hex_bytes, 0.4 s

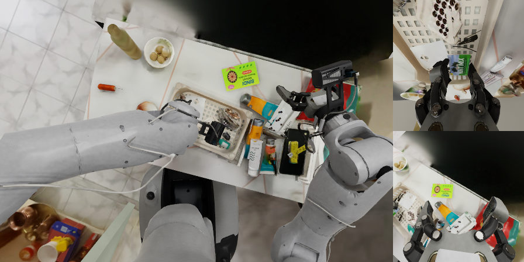R 274 530 104, -26 58 77, 95 1 31, 121. L -42 668 -20, 0 100 0, -38 0 -93, 41. Camera 705, 0 100 -7, 100 0 0

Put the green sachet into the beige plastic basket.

8008008008008008000007FD7FE87C800800800FFF
